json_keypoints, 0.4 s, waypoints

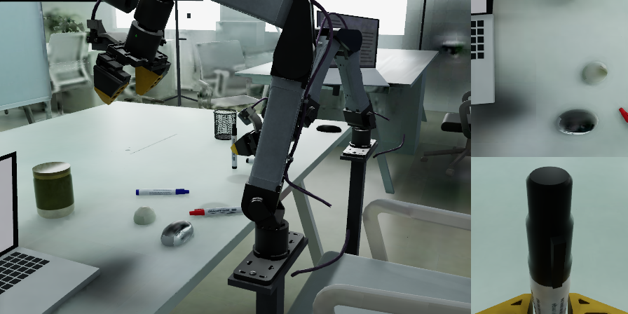R 291 -67 70, 93 1 -36, 2 -100 0, 15. L 278 448 310, 45 0 -89, 2 -100 1, 93. Camera -296 1189 468, 41 -87 -29, -91 -42 0
{"right": {"points": [178.9, -68.4, 113.4, 290.6, -49.4, 70.2, 291.2, -84.0, 70.3]}, "left": {"points": [224.4, 447.8, 416.9, 279.0, 391.0, 310.2, 277.3, 504.0, 309.0]}}

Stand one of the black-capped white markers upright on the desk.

{"right": {"points": [177.7, -69.8, 113.0, 290.1, -59.4, 71.2, 290.2, -79.4, 71.2]}, "left": {"points": [224.3, 447.8, 417.0, 278.9, 391.0, 310.3, 277.2, 504.0, 309.1]}}
